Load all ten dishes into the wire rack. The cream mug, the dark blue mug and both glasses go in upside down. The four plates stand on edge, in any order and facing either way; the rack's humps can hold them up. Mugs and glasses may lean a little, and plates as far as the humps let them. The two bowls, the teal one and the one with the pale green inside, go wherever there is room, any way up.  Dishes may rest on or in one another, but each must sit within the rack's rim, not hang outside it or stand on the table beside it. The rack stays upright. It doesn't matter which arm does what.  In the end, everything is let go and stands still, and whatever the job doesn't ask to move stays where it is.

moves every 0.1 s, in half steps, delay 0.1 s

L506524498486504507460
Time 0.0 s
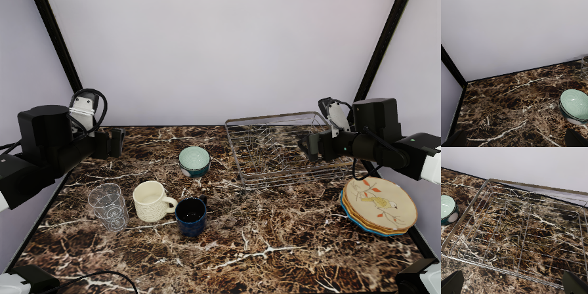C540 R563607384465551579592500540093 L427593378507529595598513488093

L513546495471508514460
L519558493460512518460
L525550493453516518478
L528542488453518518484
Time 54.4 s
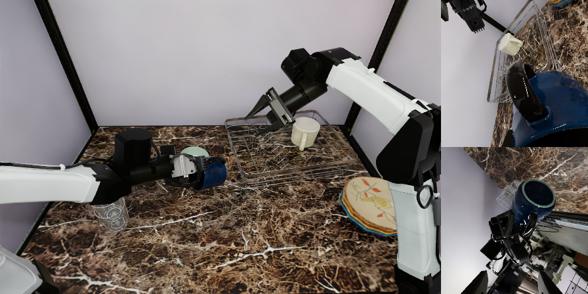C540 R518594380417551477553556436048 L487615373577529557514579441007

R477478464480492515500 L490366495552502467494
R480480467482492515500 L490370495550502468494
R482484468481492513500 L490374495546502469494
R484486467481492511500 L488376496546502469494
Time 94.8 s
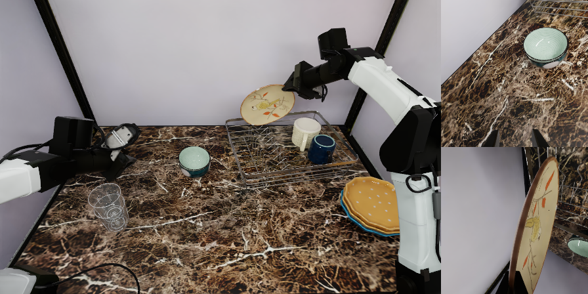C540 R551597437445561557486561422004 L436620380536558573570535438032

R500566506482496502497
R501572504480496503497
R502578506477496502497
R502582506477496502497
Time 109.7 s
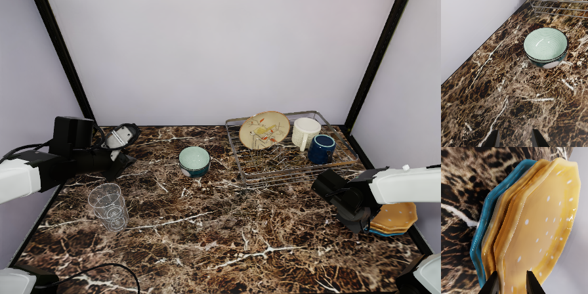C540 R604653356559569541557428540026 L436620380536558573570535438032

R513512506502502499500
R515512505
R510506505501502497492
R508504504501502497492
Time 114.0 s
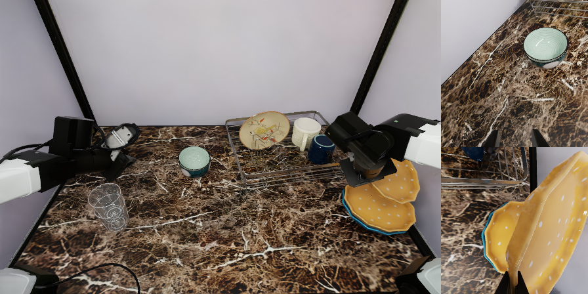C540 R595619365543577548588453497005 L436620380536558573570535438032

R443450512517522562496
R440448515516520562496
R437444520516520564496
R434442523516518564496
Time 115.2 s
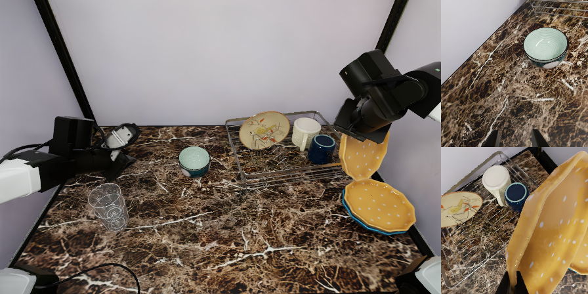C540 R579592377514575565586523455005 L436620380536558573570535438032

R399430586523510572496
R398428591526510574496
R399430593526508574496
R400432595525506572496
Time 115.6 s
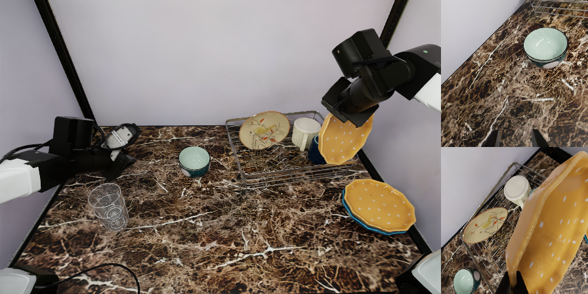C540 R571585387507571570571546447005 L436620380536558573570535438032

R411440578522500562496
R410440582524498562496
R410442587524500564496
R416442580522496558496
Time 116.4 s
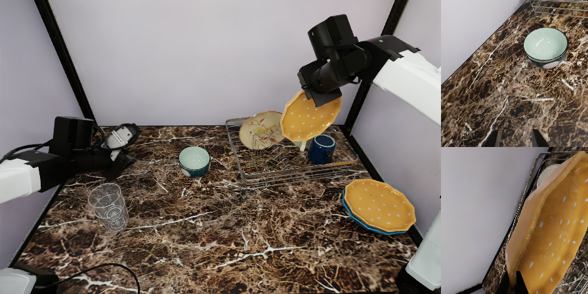C540 R558581407499563578540572443005 L436620380536558573570535438032

R415450591526496561496
R418448588526494561496
R426444573525490553496
R434450559523486547496
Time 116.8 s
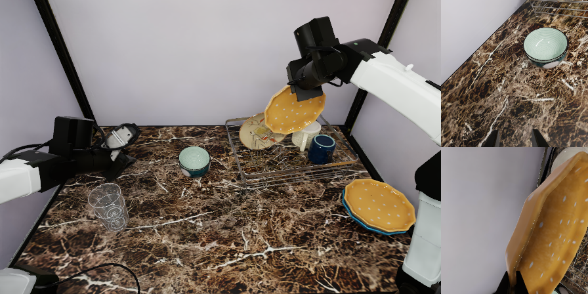C540 R552583417498559580524578443005 L436620380536558573570535438032

R441452548523484541496
R444454545521482537496
R444456545521480535496
R445462543519480531496
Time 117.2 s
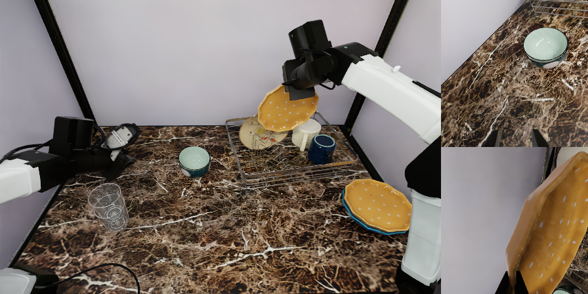C540 R550584420497558581517581443005 L436620380536558573570535438032

R446464540517480530496
R446462538517480530496
R446460538519480531496
R446454538519478531496
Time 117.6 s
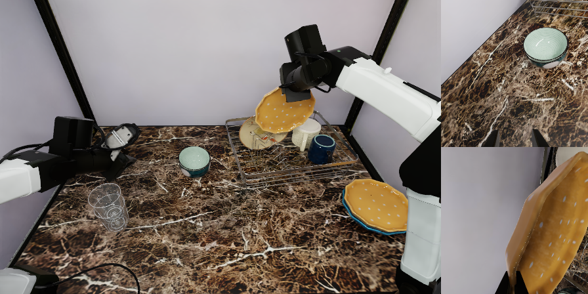C540 R549587423497559581515580442005 L436620380536558573570535438032

R449446535521478531496
R452444532521478529496
R453444529521478529496
R452444527519478529496
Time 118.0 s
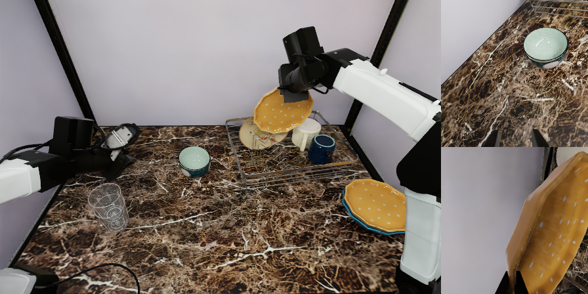C540 R548589424497558581513581443005 L436620380536558573570535438032

R452446527518478528496
R452446527518476528496
R454446525519478525496
R454450520517478524496
R456458513515480520496
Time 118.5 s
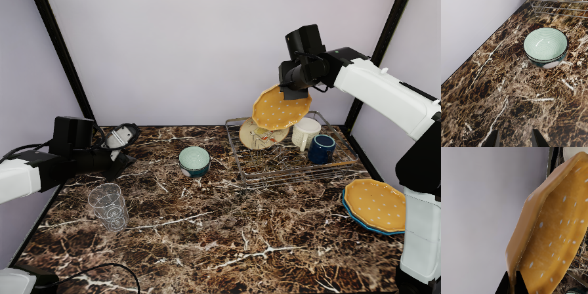C540 R547587426493556582511583445005 L436620380536558573570535438032

R461464509512482517496
R468476507508486512496
R477486502505490507496
R487492500503494503496
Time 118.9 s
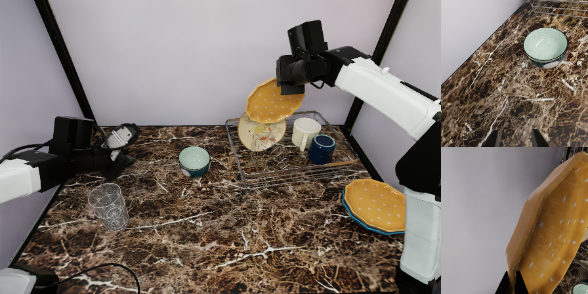C540 R543583428485551584508586449005 L436620380536558573570535438032

R494496500
hold
hold
hold
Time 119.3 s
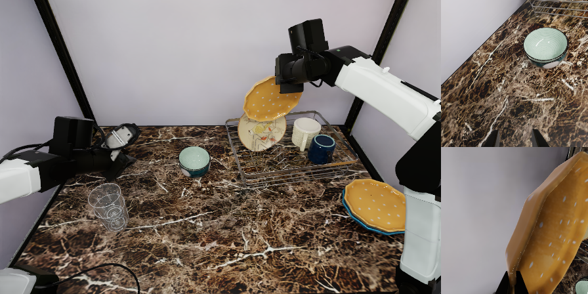C540 R542582428482550585508587451005 L436620380536558573570535438032

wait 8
R500524511496502499496
R497546522493504498496
R495566529488504496496
R493580534486502496496
R498578530484502497496
R502562523487502500496
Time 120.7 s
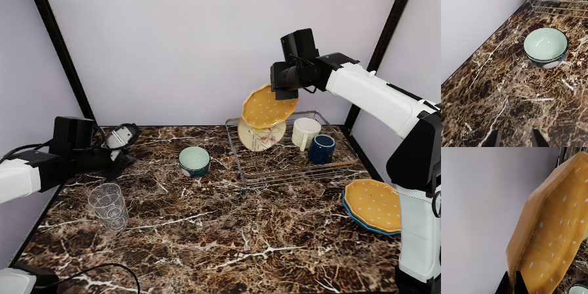C540 R540591431484555582511583446005 L436620380536558573570535438032

R503544520492502503496
R503536520496502506496
R502546506498502505496
R504564492498502505496
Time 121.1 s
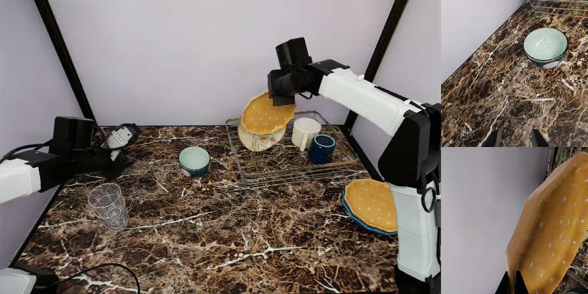C540 R540597434485557580511582444005 L436620380536558573570535438032

R508582480494502502496
R512572468492502503496
R510546473495500504496
R508518474496500506496
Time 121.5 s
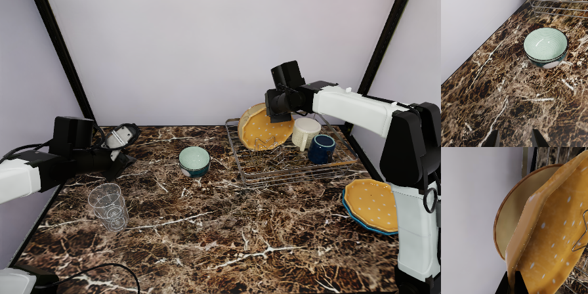C540 R541615433487562577513578439005 L436620380536558573570535438032

R508496476498500507496
R505494483491500505496
R505500490489500504496
R503506497484500503496
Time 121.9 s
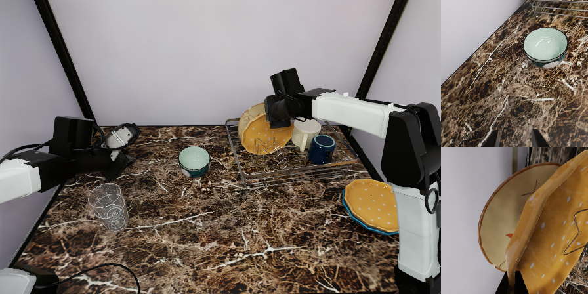C540 R541618432486562577513578439005 L436620380536558573570535438032

R503506497484500502496
R504518501483502500496
R507534502480502498496
R509542501478502499496
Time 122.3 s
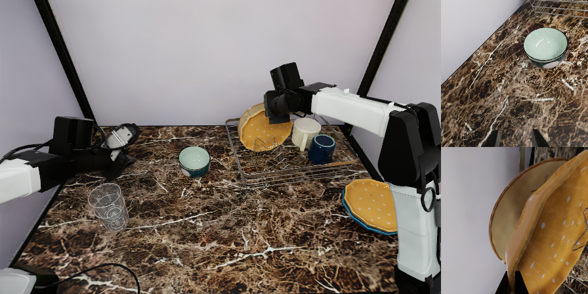C540 R540615434485562577512578439005 L436620380536558573570535438032

R508540504478502499496
R510532503481502500496
R509522501485502501496
R509516497488502502496
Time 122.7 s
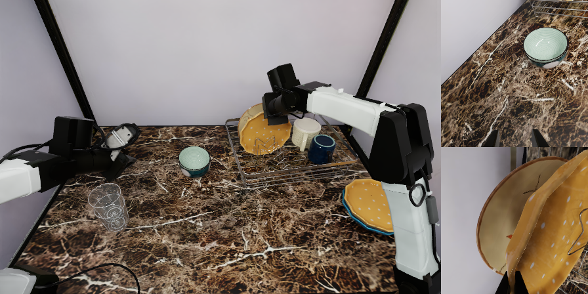C540 R540619435486567573513575435005 L436620380536558573570535438032

R509516497490504501496
R509514497490504501496
R509514495490504501496
R509514495490504501496
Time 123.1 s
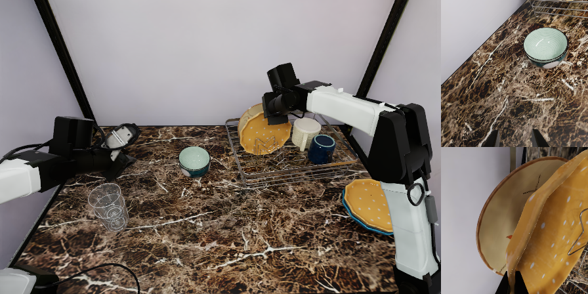C540 R540619435486567573513574434005 L436620380536558573570535438032

R509516495490502501496
R506514494492502501496
R506514492493500498496
R504514492495500498496
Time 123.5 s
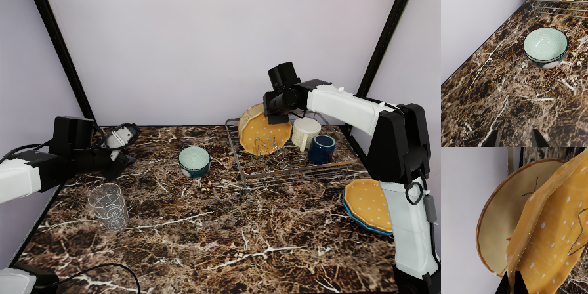C540 R540619436486568572511573433005 L436620380536558573570535438032

R504514492495500498496
R504512492
R504512492
R504512492
R504512494
R502512495
R502512495
R502512495
R502512495
R502510495
R502510495
R502510495
R502510495
R502510495
R502510495
R502510495497500497520
R502510495497500497520
R502510495497500497517
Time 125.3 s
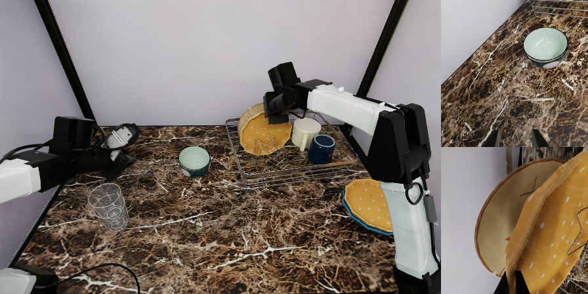C540 R541620435486569571511572432015 L436620380536558573570535438032

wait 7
R504492488497500499500
R510480473495500498500
R513460453495496491500
R517440435495490485500
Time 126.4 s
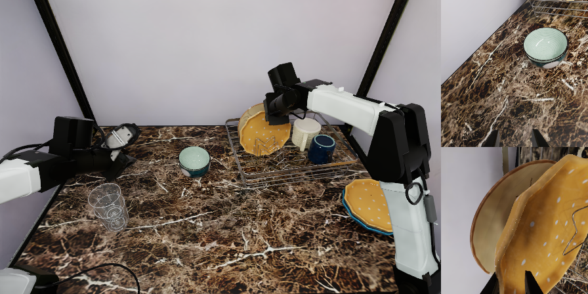C540 R541620435487570570511572431023 L436620380536558573570535438032

R523450416491482474500
R523464409490474465500
R519488409488466460500
R518506413485464457500
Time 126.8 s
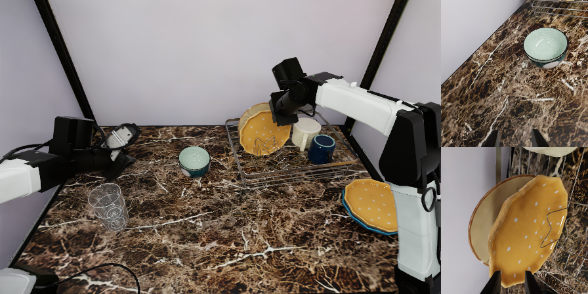C540 R545616425491575565523565428024 L436620380536558573570535438032

R521514416484462455500
R524512417486462454500
R528506416487460456500
R528500416489460457500
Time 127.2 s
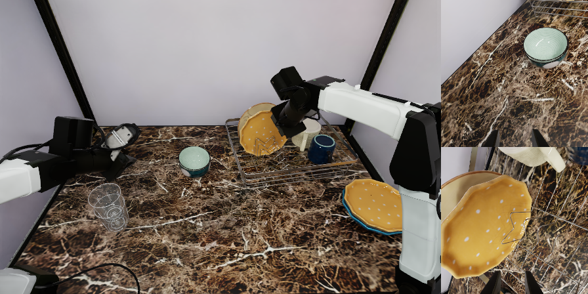C540 R549622413499583556547550427024 L436620380536558573570535438032

R530496417489460457500
R532498417489460457500
R532500417487460456500
R534504416485460457500
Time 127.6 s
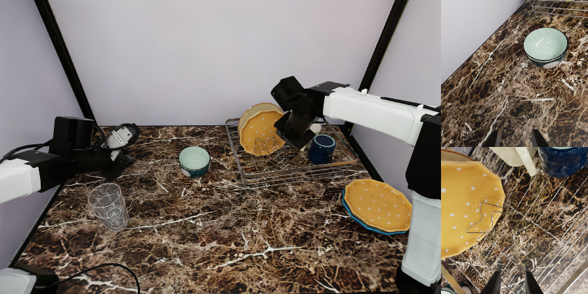C540 R553625403506586550565534432024 L436620380536558573570535438032

R534504416485460457500
R536506415485460457500
R536504415485460458500
R536504415485460458500
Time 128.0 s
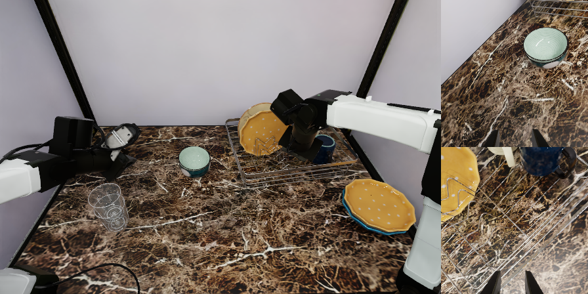C540 R558629389517589543583511445024 L436620380536558573570535438032

R537504417484460459500
R539506417483460457500
R539508418483458457500
R540508420483458457500
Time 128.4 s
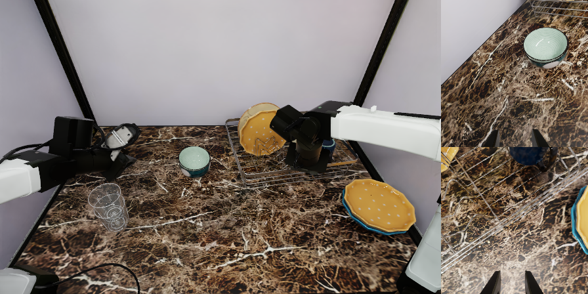C540 R563631377527588539591489461024 L436620380536558573570535438032

R541508422483460457500
R540506427484460459500
R543508428484460459500
R545508429481460458500
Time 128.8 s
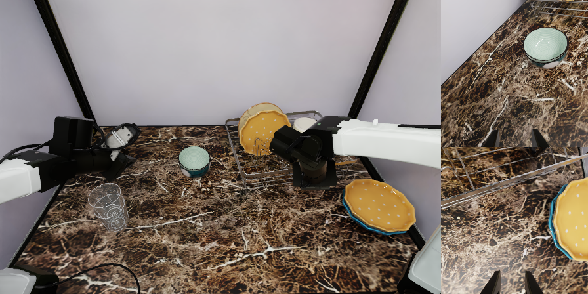C540 R568635365536585537593469480024 L436620380536558573570535438032

R544506432481460458500
R545506435481460458500
R548508437481460458500
R549508440483460457500
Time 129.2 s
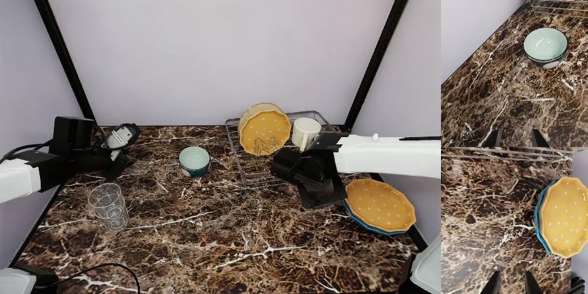C540 R573638355545581537587451501024 L436620380536558573570535438032

R551508446483458457500
R550508451483458457500
R551510457481458458500
R549512464482456460500
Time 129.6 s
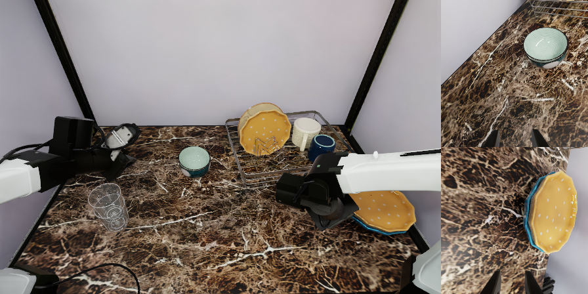C540 R579641347553575539574437522024 L436620380536558573570535438032

R549518483486462467500
R545520497490470476500
R531518510495478487500
R524512515499488492500
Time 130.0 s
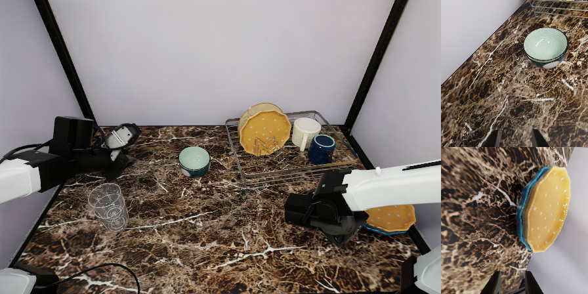C540 R586645343557570543558429539024 L436620380536558573570535438032

R522508515501494496500
R521506512
R522504509501498497500
R522504507
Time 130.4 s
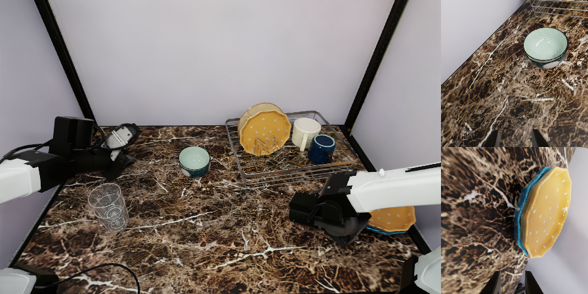C540 R589647345558569543556428541024 L436620380536558573570535438032

R522504507501500497500
R522504507
R515500505
R510498505
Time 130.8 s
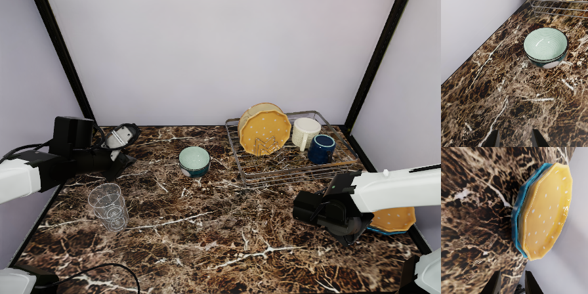C540 R592648345558569543556428540024 L436620380536558573570535438032

R507496502
R507496502
R509496501
R508498499
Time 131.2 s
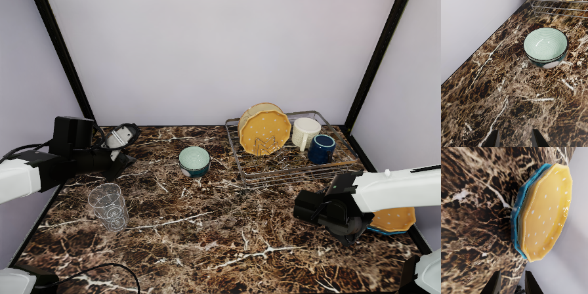C540 R592648346558569543556428540024 L436620380536558573570535438032

R506498500
hold
hold
hold
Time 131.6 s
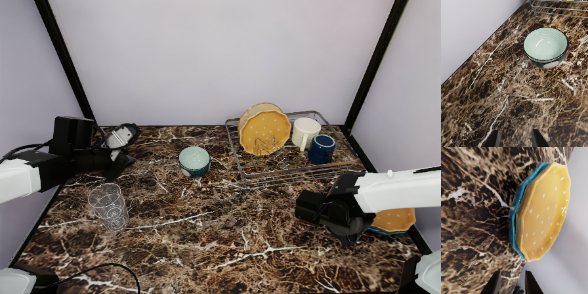C540 R593648346558568544555427540024 L436620380536558573570535438032

hold
R498508513501498502500
R495516527501496504500
R508526535
R518534538501500502500
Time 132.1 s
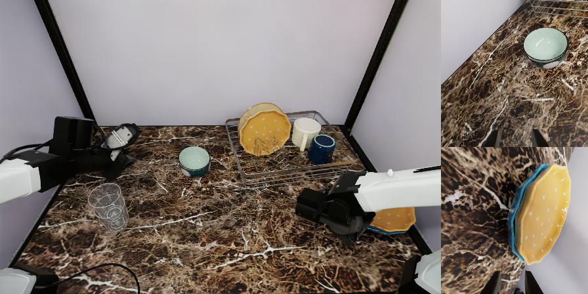C540 R594649348558569544556427540024 L436620380536558573570535438032

R525534534
R522532533500500500500
R522526526499500498500
R524520519499502498500
